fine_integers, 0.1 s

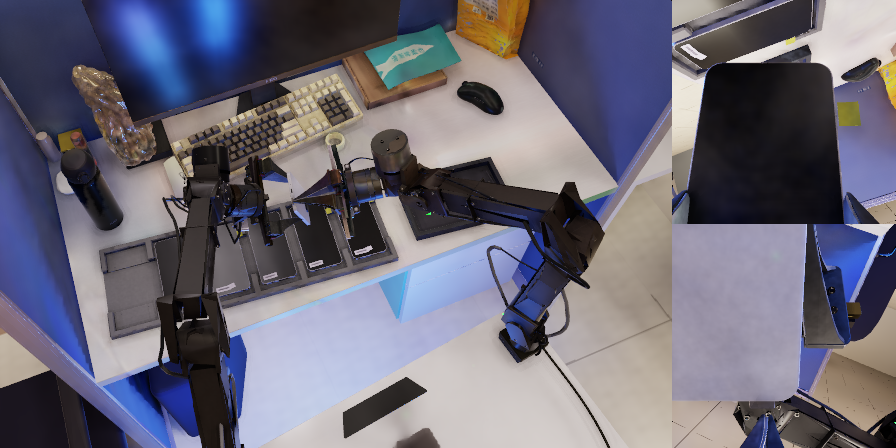R 351 -11 262, 35 92 -19, -90 27 -35, 0. L 403 -21 183, -6 -84 -54, 89 -29 35, 76. Camera -226 225 1209, 45 -24 -86, -48 -88 -1
35056,-1105,26223,-12732,12699,6053,0,40320,-2142,18300,19163,11387,-6930,7582

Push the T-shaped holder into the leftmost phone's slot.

33782,-1632,28008,-13534,11781,4464,0,40815,-498,18002,19941,11035,-6132,6152
